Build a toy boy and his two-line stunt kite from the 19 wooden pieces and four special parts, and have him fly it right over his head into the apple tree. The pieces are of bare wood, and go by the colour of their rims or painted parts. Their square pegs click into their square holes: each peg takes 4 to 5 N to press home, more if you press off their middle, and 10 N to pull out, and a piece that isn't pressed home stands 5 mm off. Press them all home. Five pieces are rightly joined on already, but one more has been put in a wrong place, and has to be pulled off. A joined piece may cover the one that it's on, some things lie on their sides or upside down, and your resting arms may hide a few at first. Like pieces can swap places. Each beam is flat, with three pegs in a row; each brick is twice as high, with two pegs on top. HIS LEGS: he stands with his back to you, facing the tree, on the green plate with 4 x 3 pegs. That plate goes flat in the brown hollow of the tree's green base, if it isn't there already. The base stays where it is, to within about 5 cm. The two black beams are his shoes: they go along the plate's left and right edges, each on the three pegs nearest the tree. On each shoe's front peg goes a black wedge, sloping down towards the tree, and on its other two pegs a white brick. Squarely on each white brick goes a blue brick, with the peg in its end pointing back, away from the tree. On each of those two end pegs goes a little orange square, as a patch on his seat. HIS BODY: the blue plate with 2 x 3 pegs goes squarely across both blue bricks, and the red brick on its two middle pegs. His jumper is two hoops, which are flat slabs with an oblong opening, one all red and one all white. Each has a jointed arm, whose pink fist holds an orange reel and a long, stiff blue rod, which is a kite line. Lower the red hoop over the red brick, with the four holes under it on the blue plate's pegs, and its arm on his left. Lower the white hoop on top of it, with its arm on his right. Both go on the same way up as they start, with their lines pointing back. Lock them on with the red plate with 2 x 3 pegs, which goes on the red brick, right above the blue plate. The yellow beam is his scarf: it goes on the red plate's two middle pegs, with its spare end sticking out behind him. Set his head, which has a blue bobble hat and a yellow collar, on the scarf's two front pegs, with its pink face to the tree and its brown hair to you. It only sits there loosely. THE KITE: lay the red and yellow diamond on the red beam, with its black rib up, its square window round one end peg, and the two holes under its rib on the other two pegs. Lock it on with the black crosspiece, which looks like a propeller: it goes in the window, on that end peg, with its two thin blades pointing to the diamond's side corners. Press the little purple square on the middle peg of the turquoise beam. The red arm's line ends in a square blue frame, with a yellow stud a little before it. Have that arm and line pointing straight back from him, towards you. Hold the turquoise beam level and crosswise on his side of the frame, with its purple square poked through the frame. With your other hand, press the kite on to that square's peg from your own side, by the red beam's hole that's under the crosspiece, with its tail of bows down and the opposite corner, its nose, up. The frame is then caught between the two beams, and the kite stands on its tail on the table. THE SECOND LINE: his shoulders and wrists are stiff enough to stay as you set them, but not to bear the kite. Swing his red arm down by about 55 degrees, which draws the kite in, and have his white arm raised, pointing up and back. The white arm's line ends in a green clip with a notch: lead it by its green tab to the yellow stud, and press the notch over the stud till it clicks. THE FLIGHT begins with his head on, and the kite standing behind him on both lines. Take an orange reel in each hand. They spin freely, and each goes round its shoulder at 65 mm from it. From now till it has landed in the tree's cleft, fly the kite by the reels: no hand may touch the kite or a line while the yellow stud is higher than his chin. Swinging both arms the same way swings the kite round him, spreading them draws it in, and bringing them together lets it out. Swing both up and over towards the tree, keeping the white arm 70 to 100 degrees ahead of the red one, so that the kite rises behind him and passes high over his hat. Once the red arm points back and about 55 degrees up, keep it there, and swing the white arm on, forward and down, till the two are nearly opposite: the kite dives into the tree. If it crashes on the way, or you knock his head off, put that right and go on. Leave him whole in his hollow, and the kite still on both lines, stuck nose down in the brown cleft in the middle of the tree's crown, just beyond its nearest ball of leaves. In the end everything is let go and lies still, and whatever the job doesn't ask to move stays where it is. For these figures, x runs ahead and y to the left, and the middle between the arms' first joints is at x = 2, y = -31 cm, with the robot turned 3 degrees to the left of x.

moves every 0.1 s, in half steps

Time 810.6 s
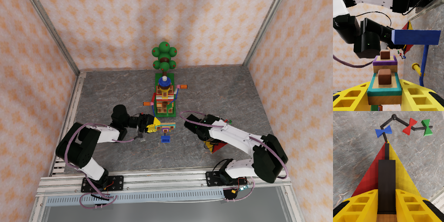C559 R560717344549580534587458475020 L491695347599501487498600497031

R490468493489450477490
R489468495491450478490
R489466495491448478490
R488466496491448478490
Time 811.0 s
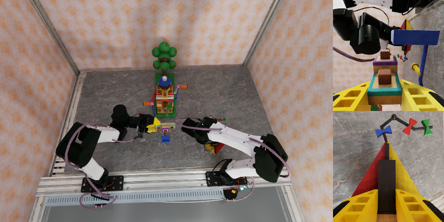C559 R557716342547579539586449499020 L491695346599501487498600497031

R488466496492448476490
R488466496492450476490
R487466496492450476490
R487464496494450477490
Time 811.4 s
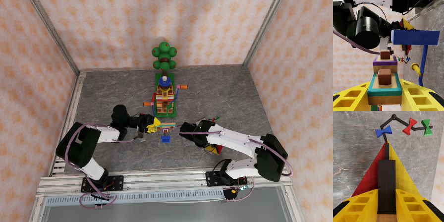C559 R554715341546578543578441523020 L491695346599501487498600497031

R487464496494448477490
R487464496494448477490
R487464496495450478490
R487464496496450476490
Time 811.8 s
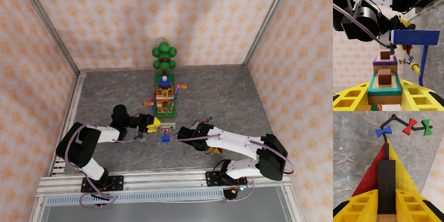C559 R551714339543576548563436544020 L491695346599501487498600497031

R487464496496450476490
R487462496496450476490
R487462496496450476490
R487462496496450476490
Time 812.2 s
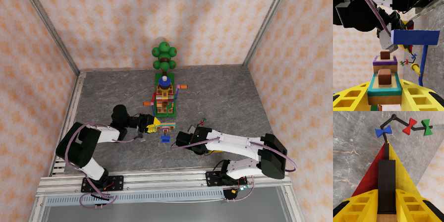C559 R549713338541575552546434559020 L491695346599501487498600497031

R485462495496450476490
R485462495496450476490
R485462495498450477490
R485462495499450475490
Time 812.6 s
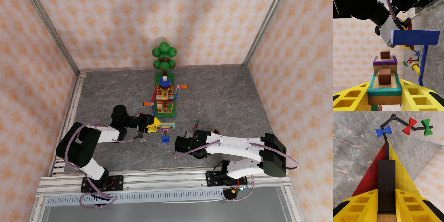C559 R546712336537573557520434572020 L491695346599501487498600497031

R485460495499450475490
R485462495499450475490
R485462495499450475490
R485462495501450476490
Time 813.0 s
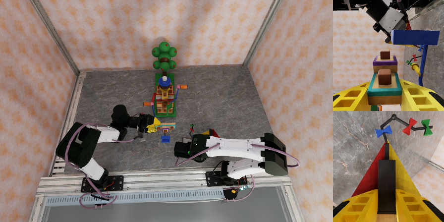C559 R544711334532572562494437577020 L491695346599501487498600497031

R486460493501450476490
R486460493502452474490
R486462493502452474490
R486462493502452474490
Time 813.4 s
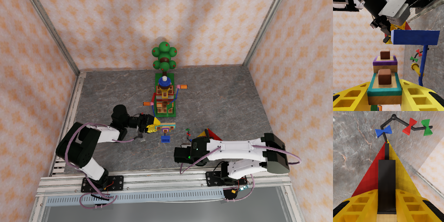C559 R542709332527570566469442575020 L491695346599501487498600497031

R486462493502452474490
R487462491502452474490
R487462491504450475490
R487462491504450473490
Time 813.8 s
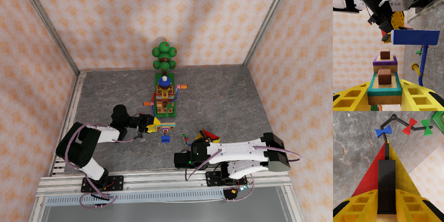C559 R539708329521569569446450567020 L491695346599501487498600497031

R488462492504450473490
R488462492505452471490
R488462492505452471490
R489462490507452472490
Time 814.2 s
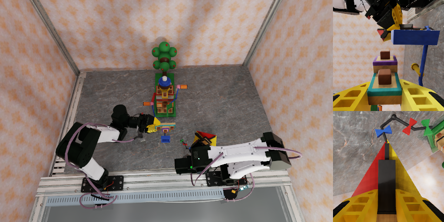C559 R537707327516567572428458555020 L491695346599501487498600497031

R489462490506452474490
R489460490506452474490
R489460490507452472490
R489462490510452471490
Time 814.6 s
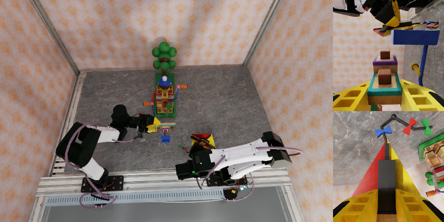C559 R535705325509566575411472535020 L491695346599501487498600497031

R489462490510452471490
R487462489510452471490
R486462488511452470490
R465458485511458474490
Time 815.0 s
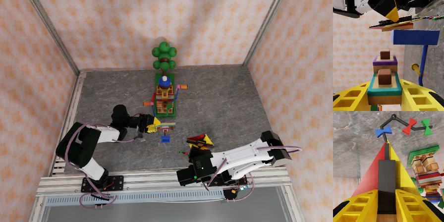C559 R533704322502564577402485515020 L491695346599501487498600497031

R451454482510464476490
R429458480510474480490
R420464480510482485490
R421470483510488489490
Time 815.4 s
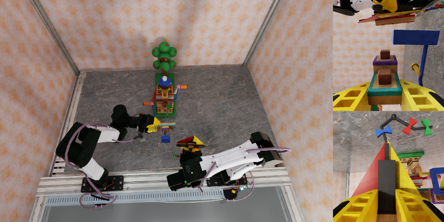C559 R521701319501563578400495505020 L491695346599501487498600497031

R422476481508490493490
R422482481508490493490
R427486481507490495490
R448486488509492496490
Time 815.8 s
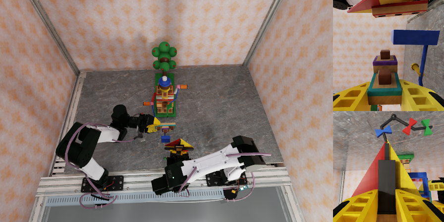C559 R509702316503562578400499504020 L491695346599501487498600497031

R456488489508492497490
R461488489507492499490
R459490488507492499490
R462490490507492499490
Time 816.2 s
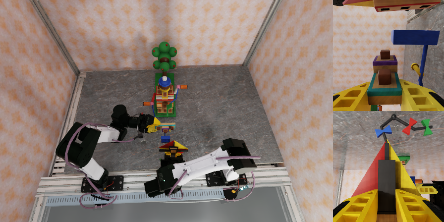C559 R505703315504562579400501504020 L491695346599501487498600497031

R467488490506492501490
R470486492506492501490
R471484490505492503490
R471486490505492503490
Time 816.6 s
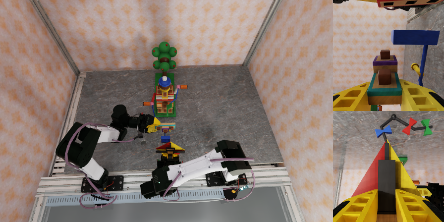C559 R501705314505561579400503504020 L491695346599501487498600497031

R473486491506492501490
R475486492506492501490
R479484492506492501490
R485482495505492503490
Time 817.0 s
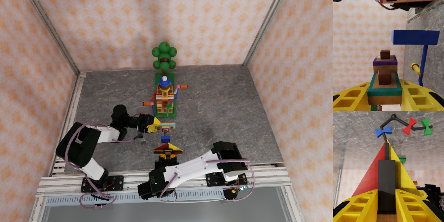C559 R499705313505561579400503504020 L491695346599501487498600497031

R488480496505492503490
R489480495505492503490
R489480495505492503490
R489480495505492503490
R489480495505492503490
R489480495505492503490
R489480495505492503490
R491482496505494503490
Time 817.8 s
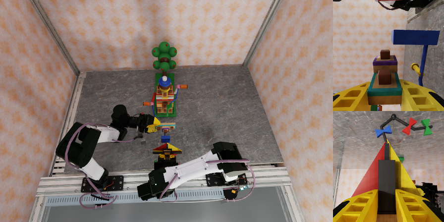C559 R498705313503560580400503502020 L491695346599501487498600497031

R496486498
R499490502
R502494501
R502494501
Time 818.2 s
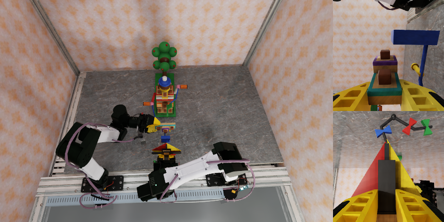C559 R497704313501559581400502501020 L491695346599501487498600497031

R504494502
R504494502
R504494502
R504494502
R504494502
R504494502
R504496502
R504496500
R504496500
R504496500
R504498500
R503498499
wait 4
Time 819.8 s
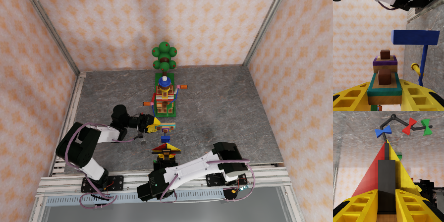C559 R497703313502559581400502501020 L491695346599501487498600497031

hold
hold
hold
hold
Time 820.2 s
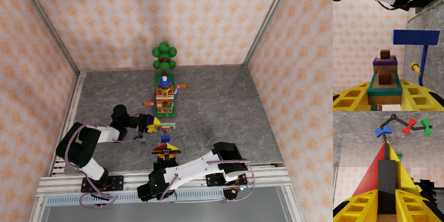C559 R497703313502559581400503500020 L491695347599501487498600497031

L500506500503500499490
L500514500
L498520499504500500490
L497522496
L496522494507500499490
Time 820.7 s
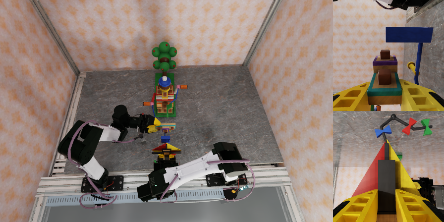C559 R497703313502559581400503500020 L491697347599501487498600499031

L497526492
L496524491
L495524488503500499490
L495524488
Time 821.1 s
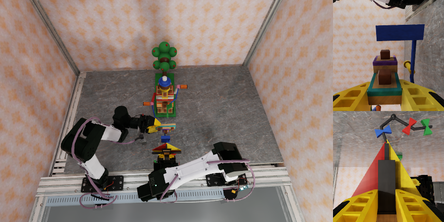C559 R497703313502559581400503500020 L491699347599501487499600502031

L496524487
L495520484
L496514482
L496512480
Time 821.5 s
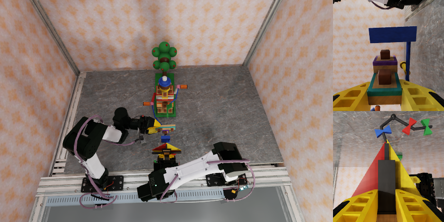C559 R497703313502559581400503500020 L491700347599501487500600503031

L496512480
L496512482
L496510487
L496508489
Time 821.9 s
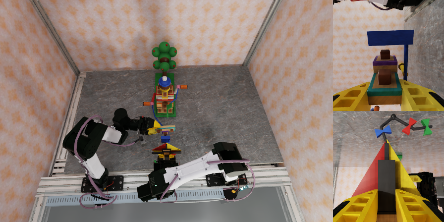C559 R497703313502559581400503500020 L491701346599501487500600503031

L496506489
L496506489
L496508489
L496508489
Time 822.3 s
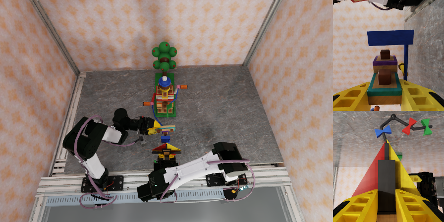C559 R497703313502559581400503500020 L491701346599501487500600503031

L496508489
L496508489
L496508489
L497504492
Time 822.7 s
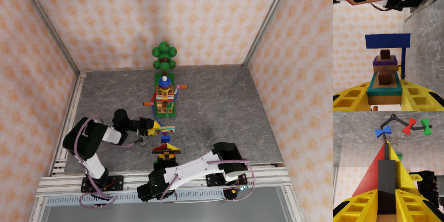C559 R497703313502559581400502500020 L490702345599501487499600501031

L498500495
L500498496
L499496497
L499496497
L501496498
L501496498
L501496498
L501496498
L501496498
L501496498
L501496494
L504498487
L505496485
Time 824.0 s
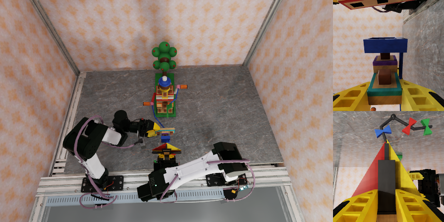C559 R497703313502559581400502500020 L490703344599502486498600500031

L504494491
L501490498
L501492503
L499492502
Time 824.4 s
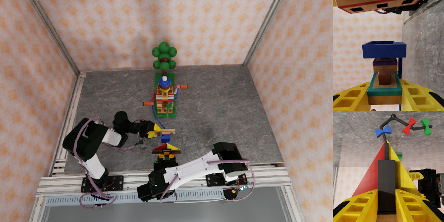C559 R497703313502559581400502500020 L491703343599502486499600500031

L499492502
L499492502
L499492502
L499492502
L499492502
L499494502
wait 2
